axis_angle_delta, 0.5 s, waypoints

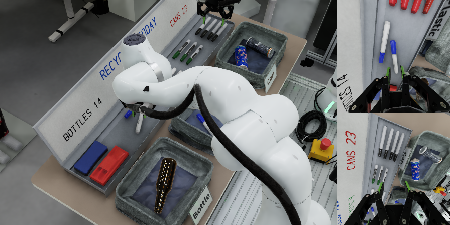R 558 -286 189, 0 -1 -100, -94 -34 0, 69. L 602 198 97, -1 3 -100, -94 -35 0, 34. Camera 98 865 1199, 30 -52 -80, -86 -51 1

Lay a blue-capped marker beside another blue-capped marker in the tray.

right position: 0.0 0.0 0.0; rotation: -0.46 -0.43 -0.78 0.1; gripper: 7.0
left position: 0.1 -0.2 -3.8; rotation: -0.99 -0.14 0.00 1.2
